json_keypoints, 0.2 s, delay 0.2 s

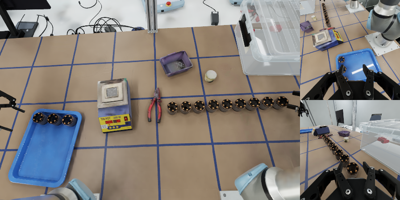R 471 -595 84, 54 70 -47, 79 -61 0, 72. L 381 502 230, -17 -47 -86, -94 34 0, 70. Camera 179 -8 793, 41 4 -91, -3 -100 -6
{"right": {"points": [405.7, -678.9, 140.1, 434.2, -566.7, 84.3, 506.8, -622.7, 84.2]}, "left": {"points": [400.4, 559.1, 334.0, 338.4, 517.3, 230.1, 422.8, 487.1, 230.4]}}

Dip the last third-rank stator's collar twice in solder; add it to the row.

{"done": true}
